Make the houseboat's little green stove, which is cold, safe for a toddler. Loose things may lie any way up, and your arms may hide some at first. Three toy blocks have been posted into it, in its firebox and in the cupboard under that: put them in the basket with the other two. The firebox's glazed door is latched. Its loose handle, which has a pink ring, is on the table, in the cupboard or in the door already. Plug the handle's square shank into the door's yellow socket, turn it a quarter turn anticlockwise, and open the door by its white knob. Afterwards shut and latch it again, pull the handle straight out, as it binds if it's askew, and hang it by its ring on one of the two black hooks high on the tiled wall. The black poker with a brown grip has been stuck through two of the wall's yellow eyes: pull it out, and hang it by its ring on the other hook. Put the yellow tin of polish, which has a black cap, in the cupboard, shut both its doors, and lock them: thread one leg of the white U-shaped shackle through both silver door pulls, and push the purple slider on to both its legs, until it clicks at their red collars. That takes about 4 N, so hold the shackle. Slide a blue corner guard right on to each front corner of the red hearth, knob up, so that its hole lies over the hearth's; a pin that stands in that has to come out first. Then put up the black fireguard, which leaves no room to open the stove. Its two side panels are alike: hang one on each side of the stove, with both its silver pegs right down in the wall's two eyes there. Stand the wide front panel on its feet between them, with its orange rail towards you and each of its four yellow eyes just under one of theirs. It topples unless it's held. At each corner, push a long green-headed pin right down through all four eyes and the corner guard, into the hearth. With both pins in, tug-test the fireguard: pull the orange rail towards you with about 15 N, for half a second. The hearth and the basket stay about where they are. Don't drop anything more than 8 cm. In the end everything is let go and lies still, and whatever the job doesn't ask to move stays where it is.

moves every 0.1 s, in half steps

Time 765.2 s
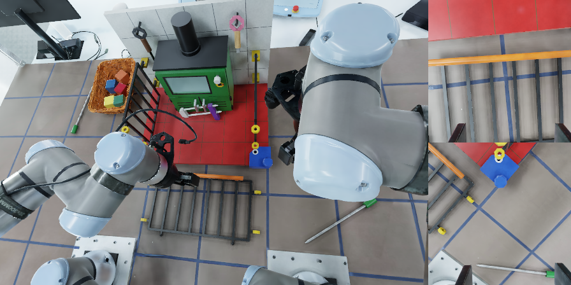C566 R530626296502600499578499562077 L448664287505600503599495485083

R500506502502498506500 L522526469493488514500
R500504502 L511514483496494506500
L506506494
L502504496
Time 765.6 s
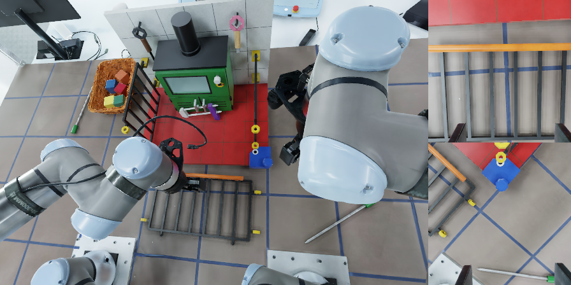C566 R530626296500600500578500563077 L450666284501600501599499489083

L502502500
L500500500
hold
hold
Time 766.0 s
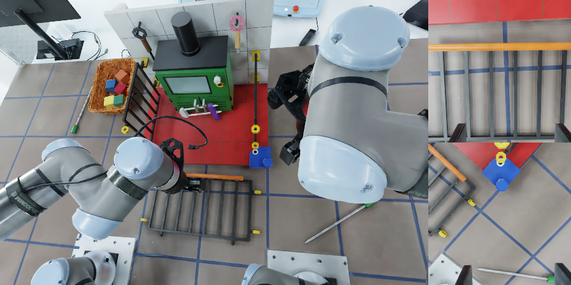C566 R530627296500600500578500563077 L451667284501600501599499489083

hold
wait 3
L500534502496500500500
L500568502494500500500
L500612504490500503500
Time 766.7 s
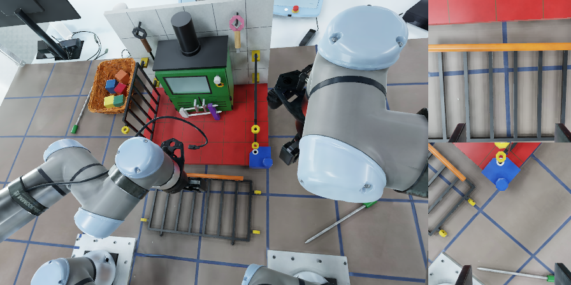C566 R530626296500600500578500563077 L451669284501600500599499489083

L500644504488500503500
L500664506486500503500
L500674506486500503500
L500680504484500503500
